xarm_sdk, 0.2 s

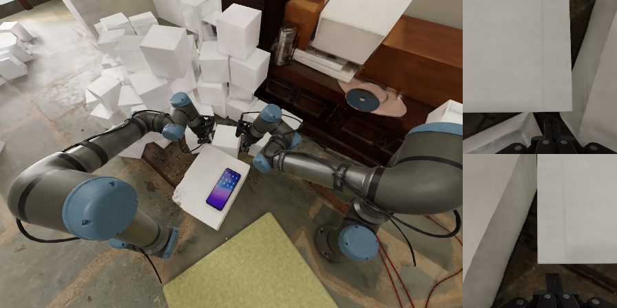R 440 -14 138, 5 37 -93, 99 -14 0, 0. L 472 170 140, -4 -26 -97, -99 15 0, 0. Camera -21 2 923, 47 4 -88, 4 -100 -3
right.set_servo_cartesian([440.0, -13.7, 138.3, -179.8, -22.1, 81.9])
right.set_gripper_position(4)
left.set_servo_cartesian([471.5, 169.5, 139.5, -179.9, -15.0, -98.4])
left.set_gripper_position(0)

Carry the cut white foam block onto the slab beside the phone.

right.set_servo_cartesian([438.9, -11.6, 136.2, -179.8, -22.0, 81.9])
right.set_gripper_position(2)
left.set_servo_cartesian([469.8, 167.7, 137.6, -180.0, -15.0, -98.5])
left.set_gripper_position(3)
